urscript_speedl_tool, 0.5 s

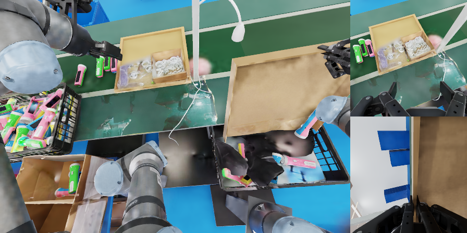R 420 403 387, -44 30 85, 3 94 -33, 7. L -270 340 390, 14 88 45, 96 -1 -28, 88. Camera 751, -13 90 41, 99 14 0

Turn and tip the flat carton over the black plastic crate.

speedl(in_tool([0.000, 0.001, 0.001, -0.01, 0.00, 0.00]), a=5) # right
rq_move(255) # right
speedl(in_tool([0.000, 0.000, 0.000, 0.00, 0.00, 0.00]), a=5) # left
rq_move(0) # left
